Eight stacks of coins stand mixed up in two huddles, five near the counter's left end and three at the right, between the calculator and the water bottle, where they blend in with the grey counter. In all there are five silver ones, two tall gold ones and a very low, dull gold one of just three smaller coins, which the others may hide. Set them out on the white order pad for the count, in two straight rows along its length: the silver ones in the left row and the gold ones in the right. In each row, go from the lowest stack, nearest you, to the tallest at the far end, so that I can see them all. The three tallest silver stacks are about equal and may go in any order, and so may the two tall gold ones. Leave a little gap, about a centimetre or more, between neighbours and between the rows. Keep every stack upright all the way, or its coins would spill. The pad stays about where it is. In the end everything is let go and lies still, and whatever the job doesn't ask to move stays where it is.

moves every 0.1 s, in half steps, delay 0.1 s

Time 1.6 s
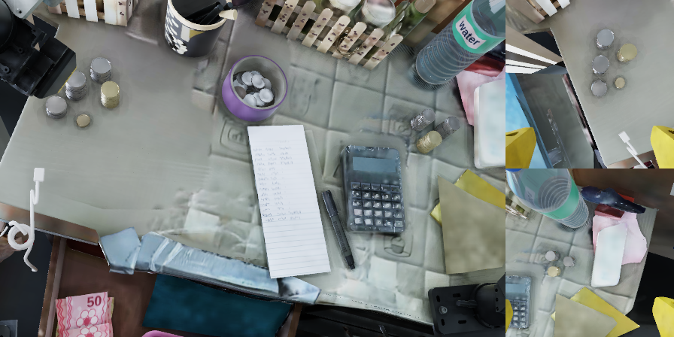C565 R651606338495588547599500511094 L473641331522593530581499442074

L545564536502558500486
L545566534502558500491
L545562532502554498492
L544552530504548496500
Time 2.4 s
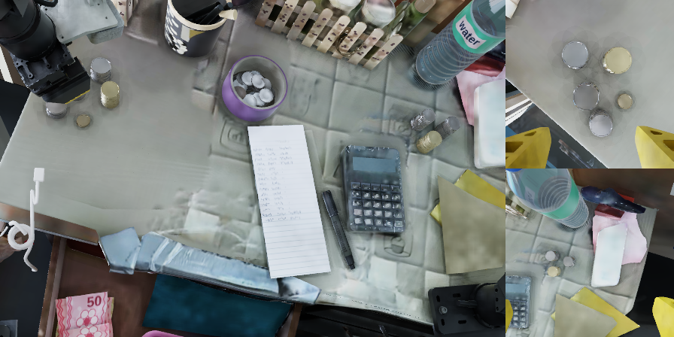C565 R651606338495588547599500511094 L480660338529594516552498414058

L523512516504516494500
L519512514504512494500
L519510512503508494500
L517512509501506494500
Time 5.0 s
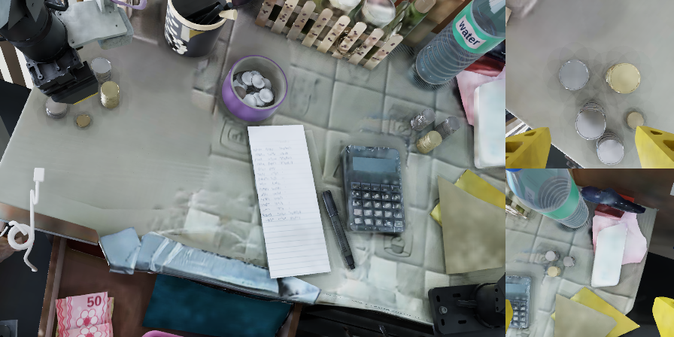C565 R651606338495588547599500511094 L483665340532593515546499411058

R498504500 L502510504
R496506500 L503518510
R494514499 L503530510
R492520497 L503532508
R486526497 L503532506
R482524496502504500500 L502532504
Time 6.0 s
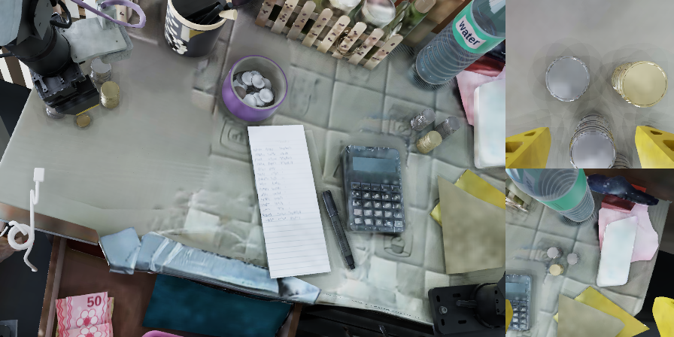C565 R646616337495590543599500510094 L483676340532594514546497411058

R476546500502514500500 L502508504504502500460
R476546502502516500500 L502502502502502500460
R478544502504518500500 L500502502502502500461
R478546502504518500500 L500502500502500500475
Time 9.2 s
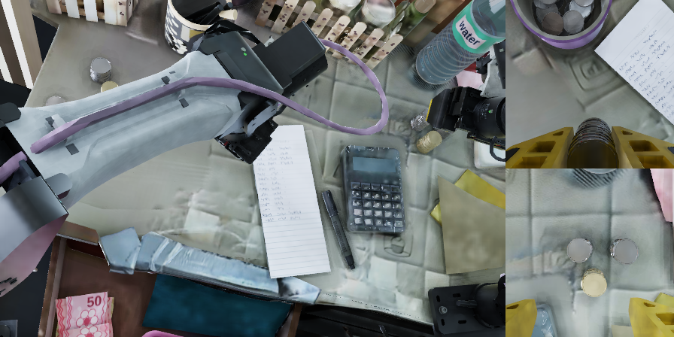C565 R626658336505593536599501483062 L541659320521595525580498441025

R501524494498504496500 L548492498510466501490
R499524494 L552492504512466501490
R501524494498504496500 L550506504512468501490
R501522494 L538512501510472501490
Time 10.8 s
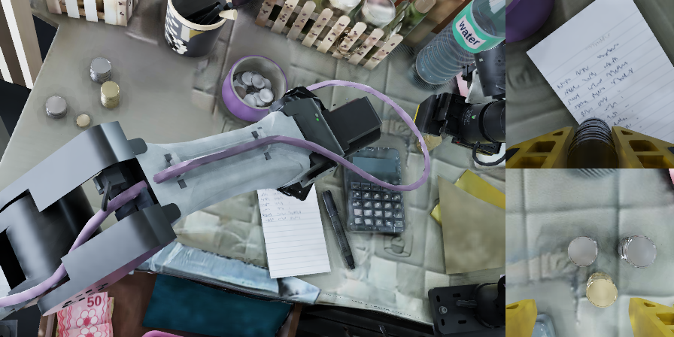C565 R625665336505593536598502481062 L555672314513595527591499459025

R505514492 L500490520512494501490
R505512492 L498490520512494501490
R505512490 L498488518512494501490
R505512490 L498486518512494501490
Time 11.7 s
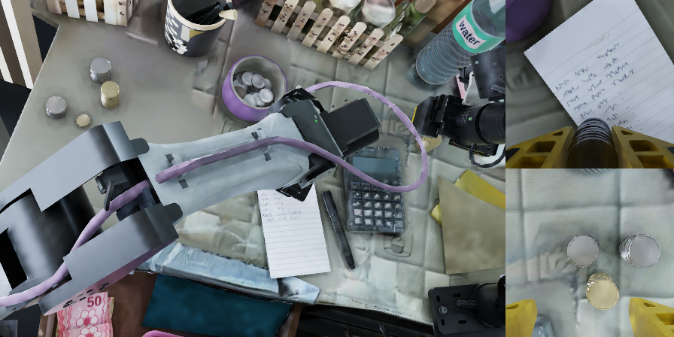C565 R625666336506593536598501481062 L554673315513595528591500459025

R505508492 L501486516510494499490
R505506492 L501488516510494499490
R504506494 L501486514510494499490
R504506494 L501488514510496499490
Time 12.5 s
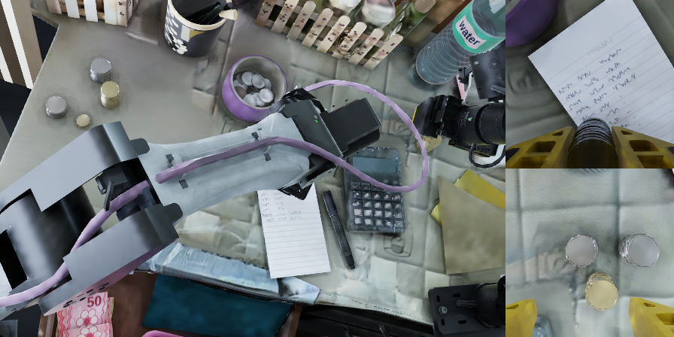C565 R625666336507593535598501480062 L555673315513595529591500459025

R504504494 L499488512508496501490
R502502496 L499488512508496501490
R502502496 L499488512508496501490
R502502496 L499488510506496501490
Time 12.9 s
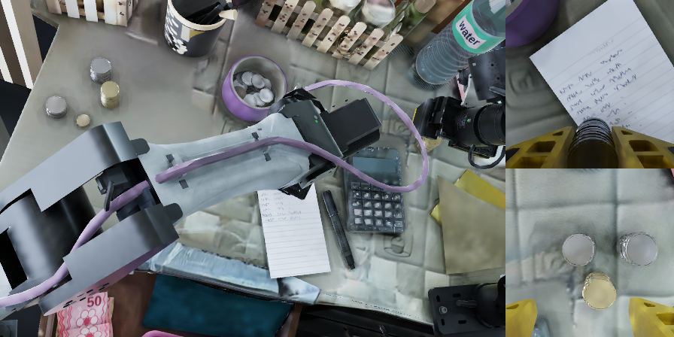C565 R626666336507593535598500480062 L554672316512594531592501460025

R500502496 L501490508506498499490
L501490506
L504490504
L504490504
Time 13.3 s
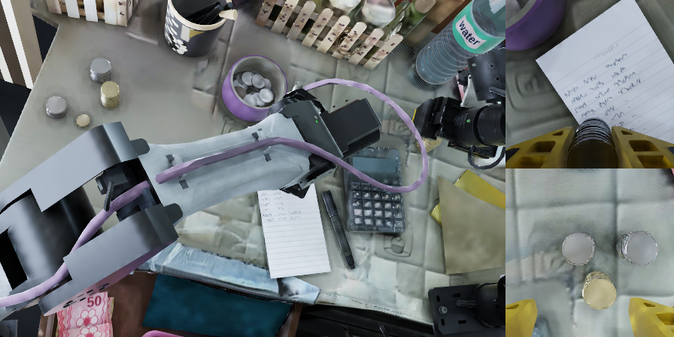C565 R625666336507593535598500480062 L554672316512594532592502461025

L502492502
L504492502
R506504503 L510494503
R509510509 L516496503
R509520511 L520500504
R509528511 L518506504
R507532511 L510510503
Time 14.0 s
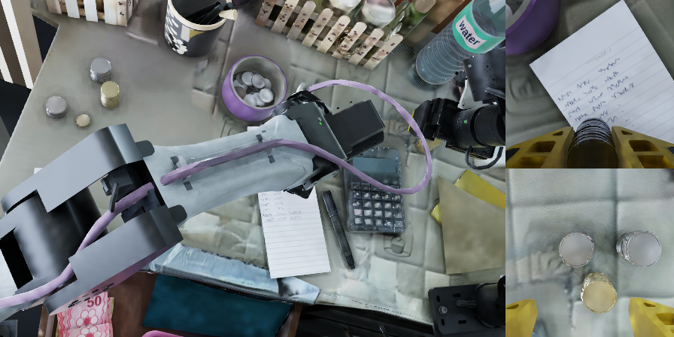C565 R626669336508594533598499480062 L556673316512594533592502460025

R505530512 L506510504
R501528512506496503500 L505510506
R501526514506498503500 L505510506
R501520512506498503500 L504512504
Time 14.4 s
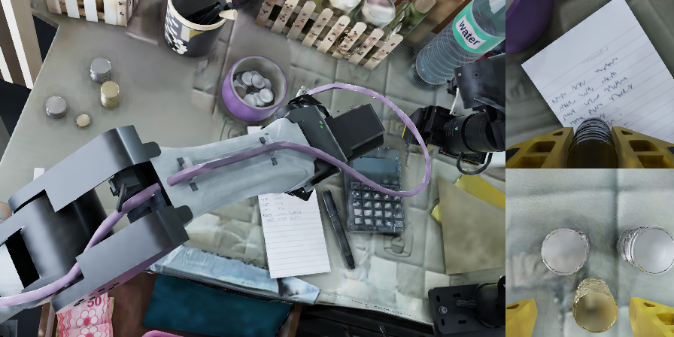C565 R627676335509594533598498480062 L557674317513594533592501460025

R499514512 L500514502
R501506512504498502460 L498514502500498500514
R501502512504498502460 L498512502500498502513
R501498510504498502460 L498508502500498502512
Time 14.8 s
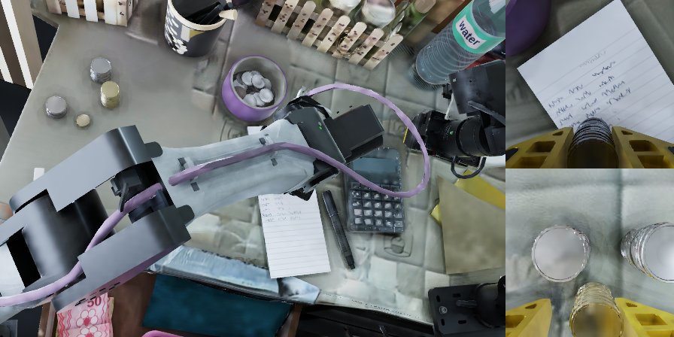C565 R627677335509594534598498480025 L557675317513593534592501461037

R499498508502498502474 L496510500
R499498508502498502475 L498510500
R499498508502498502475 L498510500
R499498508 L498510498
R501498508 L498508498
R499486506 L498494498
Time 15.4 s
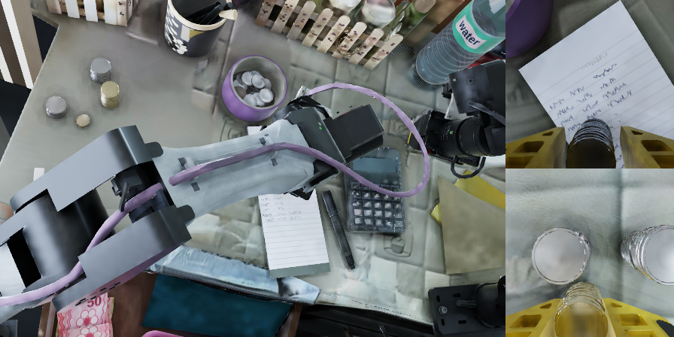C565 R627677336508594534598498480025 L557675317513593534592501461037

R500474504 L498478498
R492448501502494502490 L498448498
R484422501502490502490 L494424497
R456404494506480504490 L480416496
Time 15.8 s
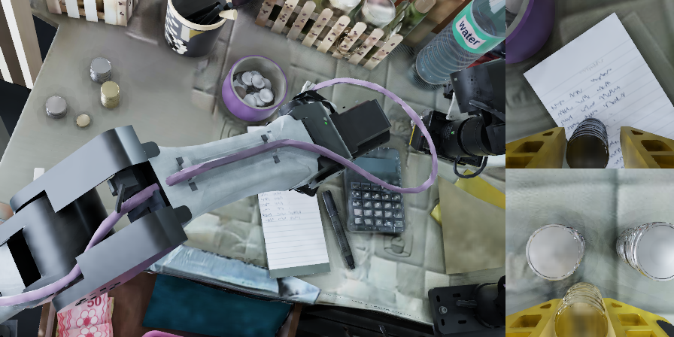C565 R627675335509594532598497481025 L559669318514593535592500461037

R433402488506470504490 L462420495496498506500
R418428473504464504490 L430438496496496506500
R419454467500466502490 L412440499498494504500
R426468468500470502490 L403442508498490500500
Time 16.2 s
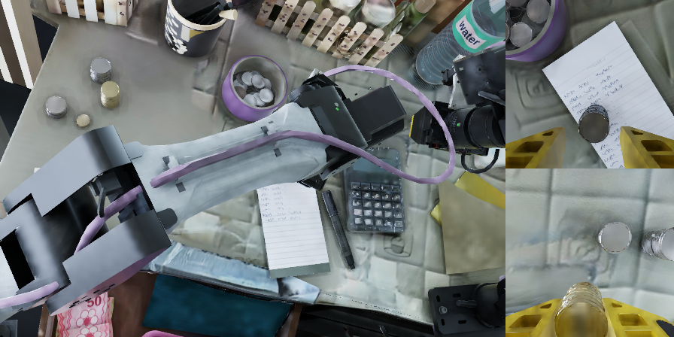C565 R616665332503594535600498497025 L553662317511594533593502462037

R428470474502472504490 L402454518500490498500
R425472480504472504490 L406472520500490498500
R423476481503472506490 L404484518500492498500
R441480489502480504490 L434484516500494496500
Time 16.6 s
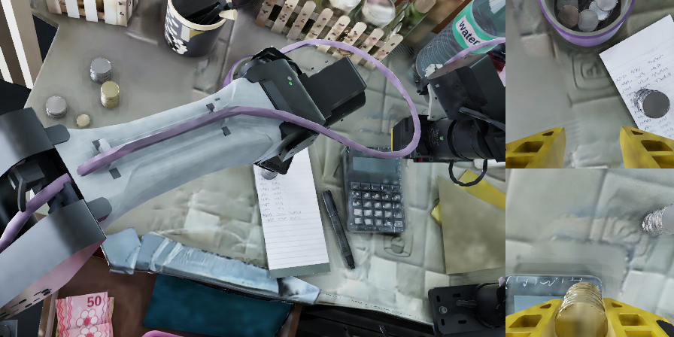C565 R605663327497594535599498513025 L537658320507594533595504470037

R443482491502480504490 L438480521503494494506
R437482489504478504490 L436478525503494492506
R425480484503472506490 L418482525501494494500
R437480489503476506490 L436480521501496494500
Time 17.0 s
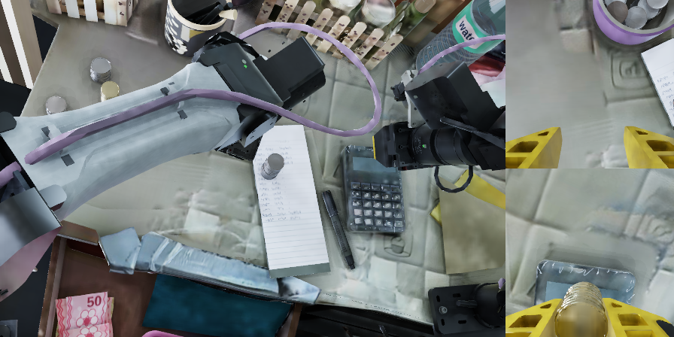C565 R597664323494594533597497525025 L526658323505594534597504476042

R434480492503478506490 L442480523501496494506
R429480490503476506490 L440484525501498494506
R415480485503472506490 L425488528499496494500
R433478488503476508490 L438486523499496494500
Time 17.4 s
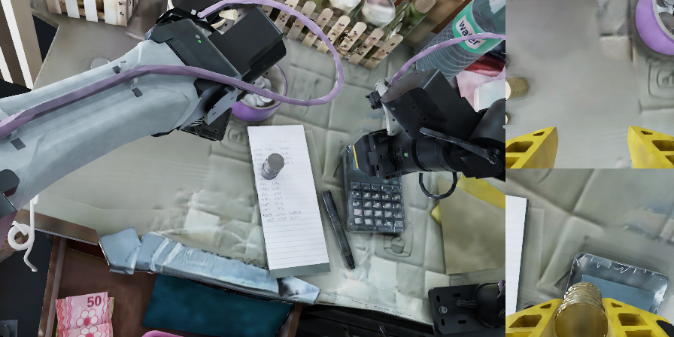C565 R589664320491594532593497536025 L515658329503594535598504482048

R433480490503478508490 L442488525501496494505
R431484488503478508490 L444494525501498494505
R423488485503476508490 L440498525499498494500
R423494483503476508490 L435506531499498494505
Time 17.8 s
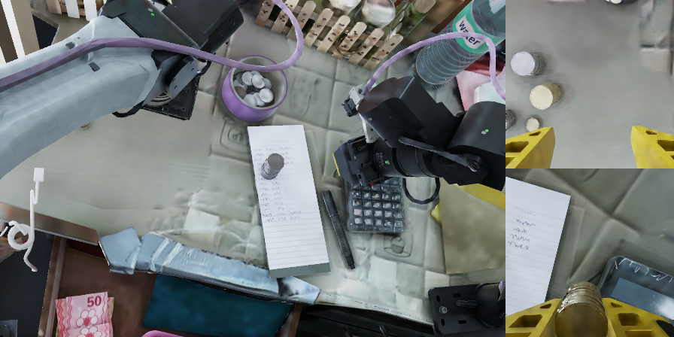C565 R581665317488595530589497546025 L505659334501594535599504487052

R429494486503480510490 L446510525501500494505
R437494491503484510490 L460512519501502494500
R444496495503486510490 L475514512501504494500
R452496498503490510490 L485514509503504492500
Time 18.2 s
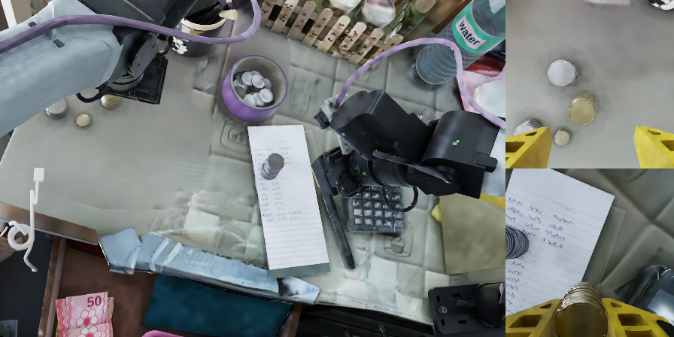C565 R574668315485595529585497553025 L496662339500594535600504491057

R458498500503490510490 L490518505501504494500
R462494501503492510490 L492518501501504494500
R466494501503494510490 L496514504501504494500
R472496500503494508490 L498518500499504494500
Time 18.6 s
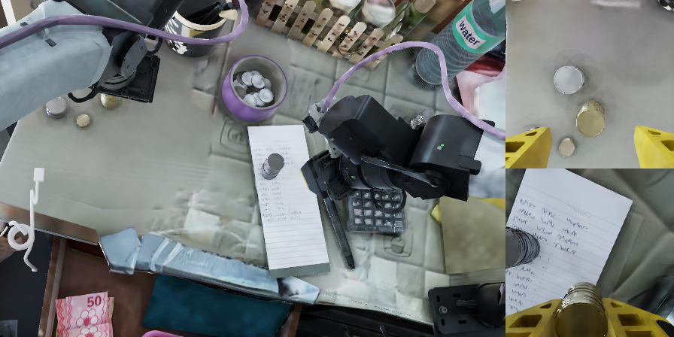C565 R572669315484594529584497555025 L495665339500593536600503491057

R474498500503496508490 L498518498498504496500
R480500498501496506490 L498520496496504496500
R484504499501496506490 L497522494496504496500
R486504497 L497522494496504498500
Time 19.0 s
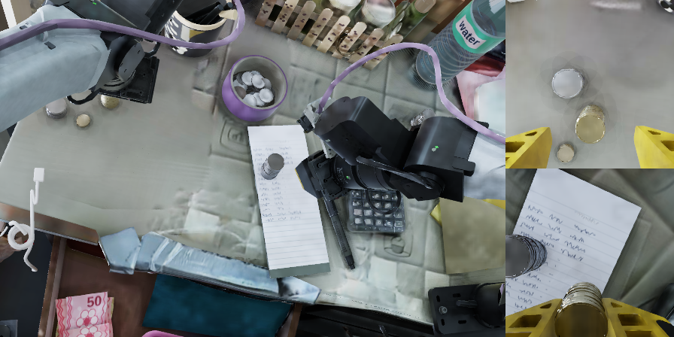C565 R570670315482594530583498555025 L495666340501593537600502491057

R488504497 L497520494494504497500
R486500497 L498516496494504497500
R486496497 L498514496494504497500
R486494497 L497514494494504497500
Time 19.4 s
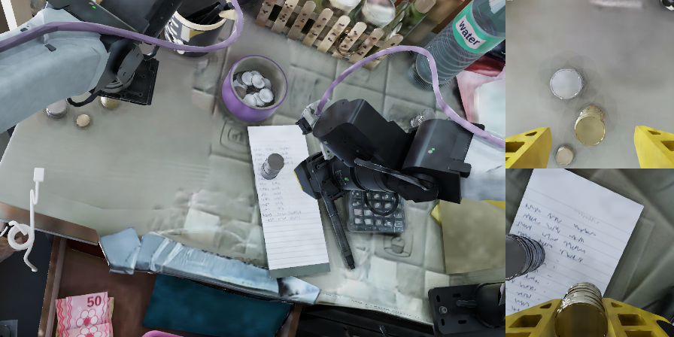C565 R570671315482594530583498555025 L495667340501593537600502491057

R488494497 L497512494496504498500
R488494497 L497512494496502498500
R488494497 L497512494494502497500
R488494497 L497512494494502497500
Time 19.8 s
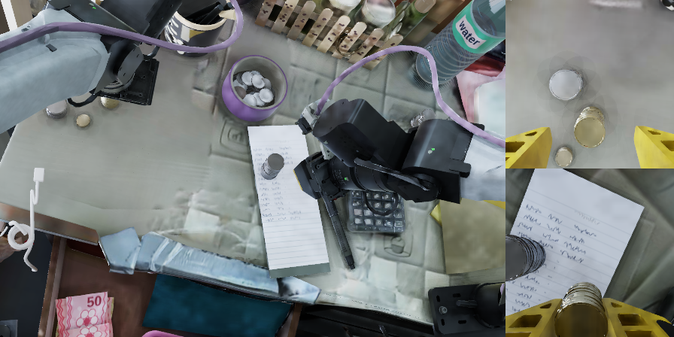C565 R570671315482594530583498555025 L495667340501593537600502491057

R488494497 L497512494494504497500
R488494497 L497512494494504497500
R490496497 L497512494494502497500
R492496499 L497512494494502497500
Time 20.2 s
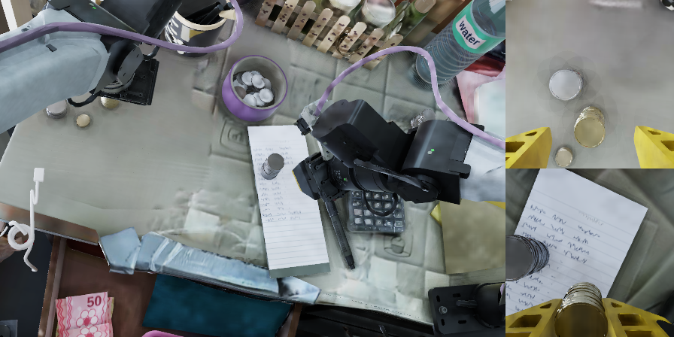C565 R569671314481594530583499556025 L495667340501593537600502491057

R494496499 L497512494494502497500
R496496500 L497512494494502497500
R496496500 L497512494494502497500
R496496500 L497510494
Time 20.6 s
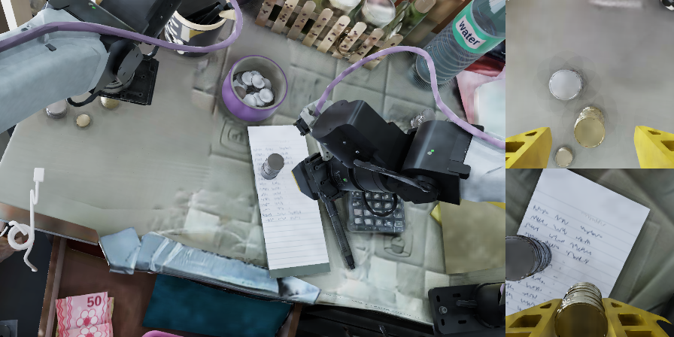C565 R569671314481594530583499556025 L495667340502593537600501491057

R496496500 L497510494
R496496500 L499508494
R496496500 L498506496
R496496502 L500504496
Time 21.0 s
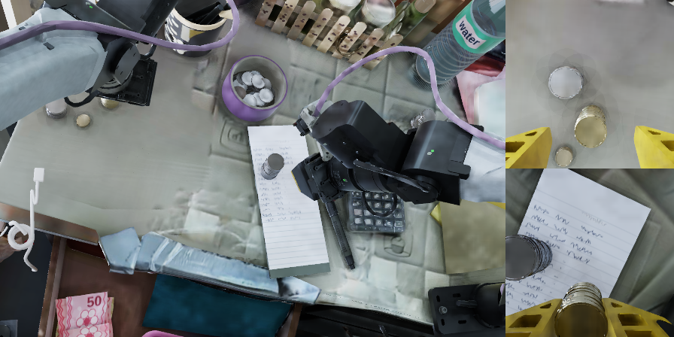C565 R569671314481594529582499557025 L495668339503593536600501491057

R498496502 L498504496
R498496502 L498504496
R498496502 L498504496
R498496502
R498496502
R498496502
R498496502
R498496502
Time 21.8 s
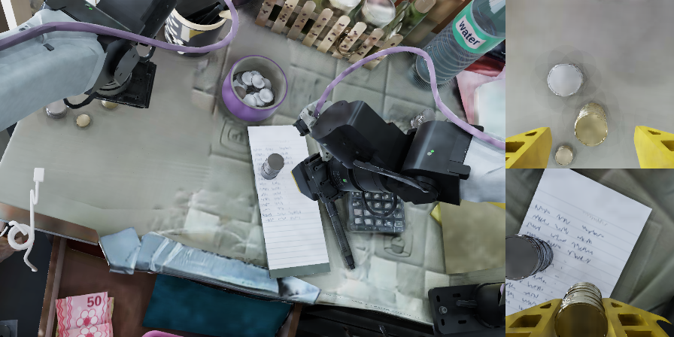C565 R569671314480594529582499557025 L495669339503594535599501490057

R498496502
R494500496 L500504504
R491502491 L499510508
R491510489 L499524508
R493518491 L499536506
R498524498 L502542502
R504532498 L502542502
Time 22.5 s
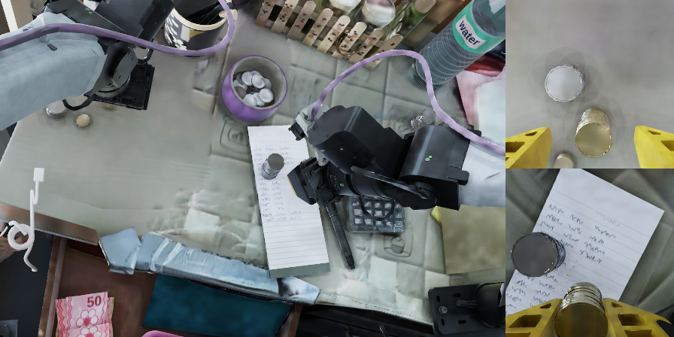C565 R566671313478593530581500559025 L494673339502594534600501490057

R508532497498506496490 L504530504
R510530497498506496490 L504522504
R510524497498504496514 L503510506504500498460
R510520499498504496513 L503504506504500498460
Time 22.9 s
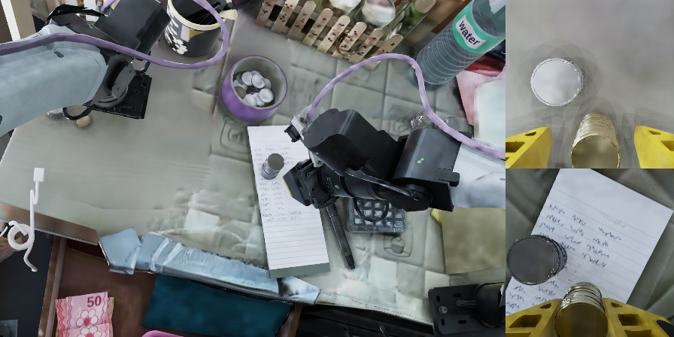C565 R566673313478593530581501558026 L494678339502594534600501490038

R510518497498504496511 L504500504502500498462
R514520495499504494500 L502502502500500500476
R516520495499504494500 L502502502500500500476
R516520495497504494500 L500502502500500500476
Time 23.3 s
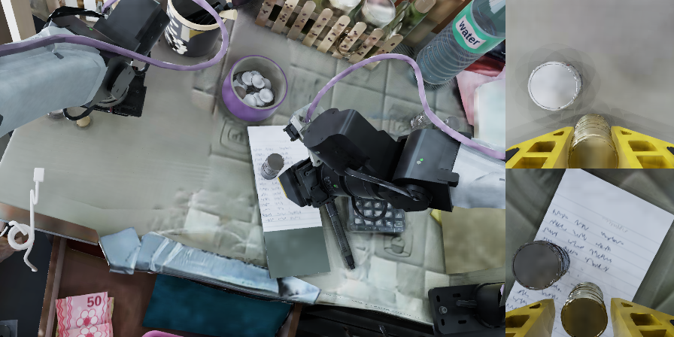C565 R565673313476592530581502558037 L494678339503594535599501490025

R518522496497504492500 L502502502
R519522494497504492500
R519508494497504492500 L502488500
R519496494497504492500 L502474498
R519470494497504492500 L515448489500504500490
R516444495499504494500 L526422480500508500490
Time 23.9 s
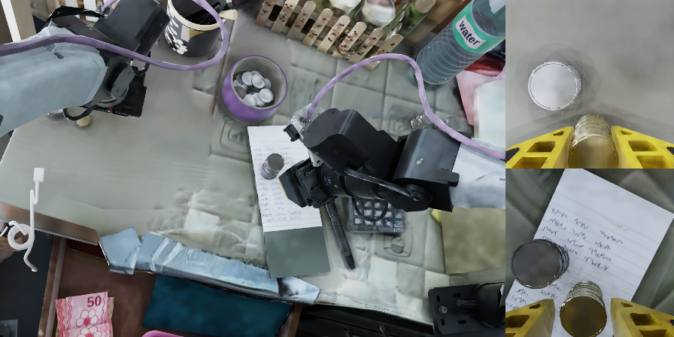C565 R566673313478593530581501558037 L494678339502594534599501490025

R524434502 L551412470504512498490
R536440503498500496500 L571406466508516497490
R546456506497500494500 L577414462508516495490
R565474514497494492500 L576434460508514497490
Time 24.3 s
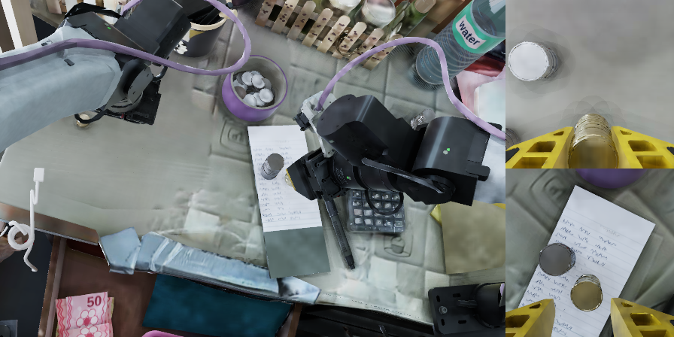C565 R566662313476592531581502559037 L502670332505595531598502480025

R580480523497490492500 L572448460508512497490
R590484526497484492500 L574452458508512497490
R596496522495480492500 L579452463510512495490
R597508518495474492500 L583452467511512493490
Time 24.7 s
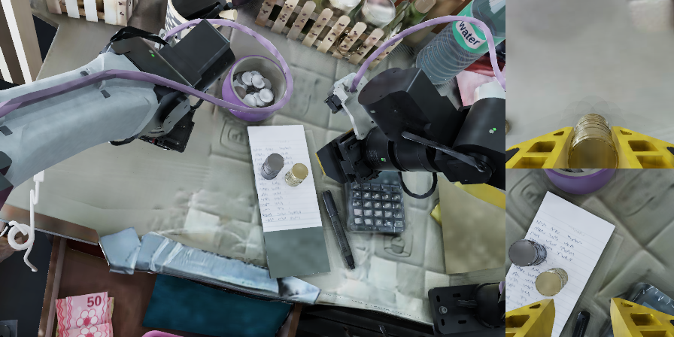C565 R577657320475592531579501562037 L514669323508595529595502470024

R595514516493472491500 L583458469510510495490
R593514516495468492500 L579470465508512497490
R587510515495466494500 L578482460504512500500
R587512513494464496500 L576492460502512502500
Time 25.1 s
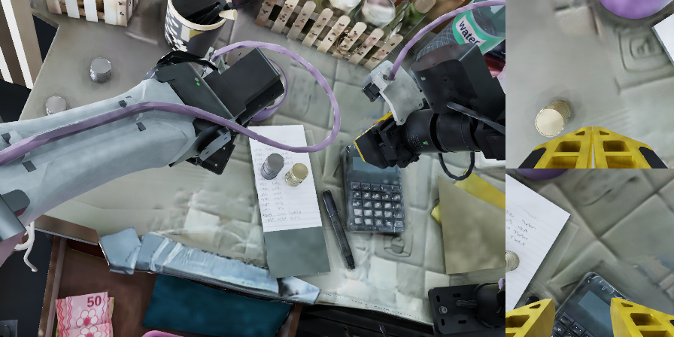C565 R593657328474592528571499570037 L529665317515594531591499459000

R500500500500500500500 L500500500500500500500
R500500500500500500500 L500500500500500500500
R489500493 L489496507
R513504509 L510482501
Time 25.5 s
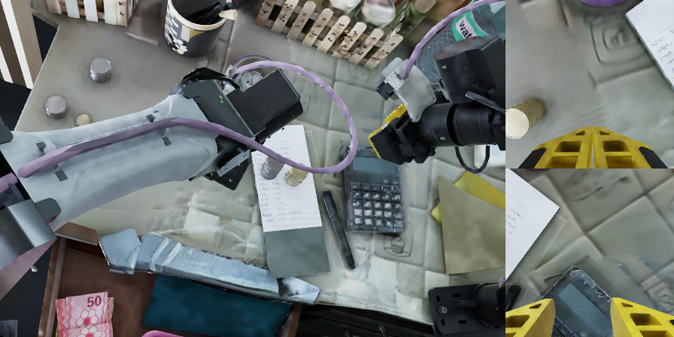C565 R593657328472592528569498573037 L529667316514594530591500459000

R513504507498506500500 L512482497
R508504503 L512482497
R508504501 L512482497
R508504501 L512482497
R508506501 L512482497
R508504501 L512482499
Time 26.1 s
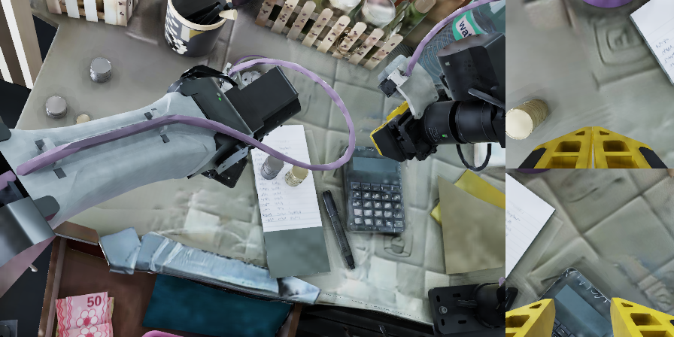C565 R594656328472592529569498572037 L530667315514594530591500458000

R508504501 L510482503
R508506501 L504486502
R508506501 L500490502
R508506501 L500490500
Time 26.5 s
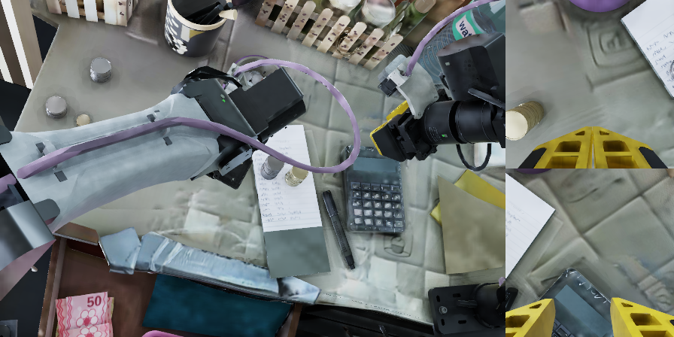C565 R594656328472592529569498572037 L531666316515594530590499457000

R508506501 L500490500
R524506504496502500500 L496486504
R535508509496500500500 L494484505
R559510513498488500500 L485482511504498498500
R573512510498476502500 L477480512506498499500
R564510503498474502500 L477480514506498499500
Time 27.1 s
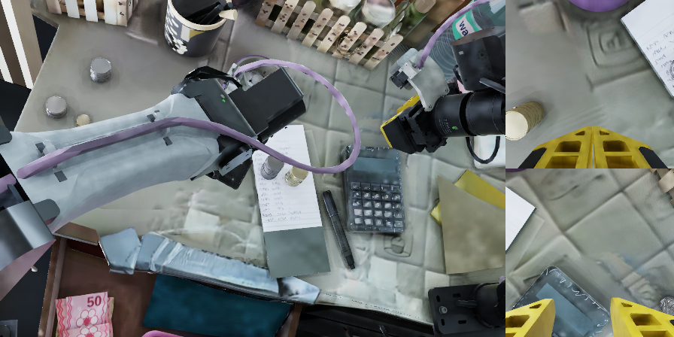C565 R602657333473592529570498571037 L531666316515594531590499457000

R562508503500464504500 L466484519508496497500
R560508499500458504500 L464488523510496497500
R568512498497454506500 L460492523510494497500
R572514498498452504505 L466490525512496497514
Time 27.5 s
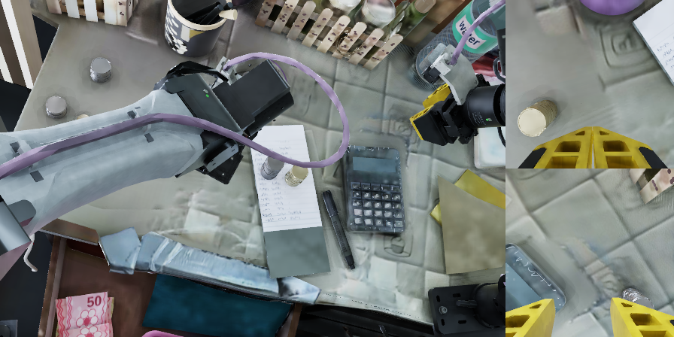C565 R615657338469591529562497579037 L526665317516593533591499458000

R567516496496448506505 L468488527512496495508
R554514497494450505500 L470488526512496497505
R548512498495452508507 L470488526512494497518
R541510495497456510507 L474488524510496497520
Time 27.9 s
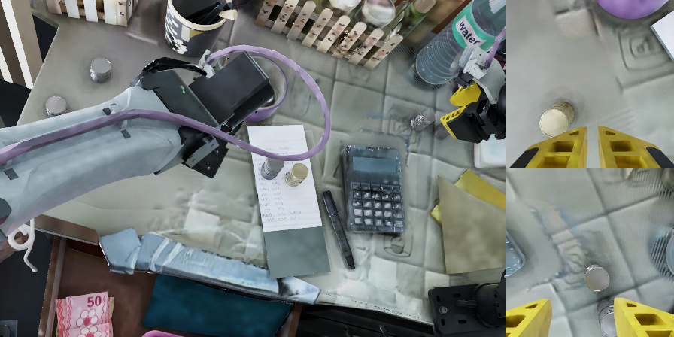C565 R628659342464591523547496588044 L523665320517592536591499459016

R533512491495462510500 L474490522510496497511
R525514488493468509506 L476490520510496497522
R515512487493474509506 L479492516508496499522
R511512487493480509500 L481490514508496499511
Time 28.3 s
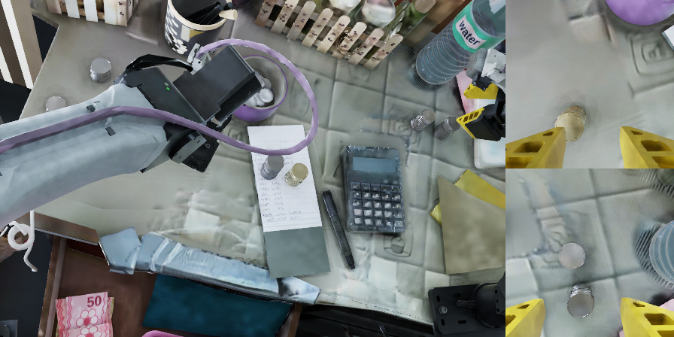C565 R636661344461590519533495594053 L520664322518591538592499460047

R507510485491484509500 L483490515508496499500
R501512484491488509500 L481492512506496499509
R499514484491492509500 L481490514506496499509
R496516482489494509500 L483490513506496499505
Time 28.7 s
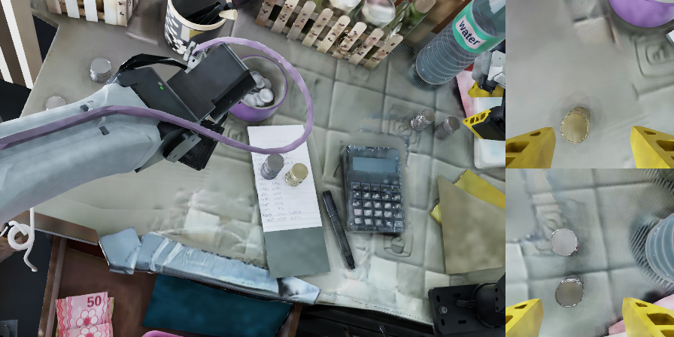C565 R639662345460590518529494595053 L519664322518590539592499460056

R494518481489496509500 L485496511
R490520481489496509500 L487500507
R489516483491498509500 L489502507
R490516481491498509500 L489500509
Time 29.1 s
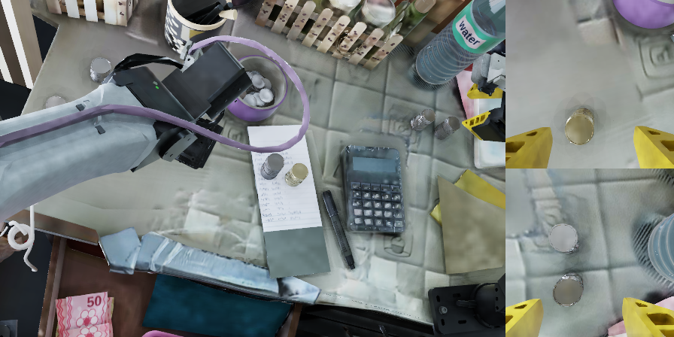C565 R639663345460590517528494596053 L519665323518590539592499460056

R488516479489500509500 L489498509
R488516477489500509500 L489498507
R488516475487500511500 L487500507
R488516475487500511500 L487498507
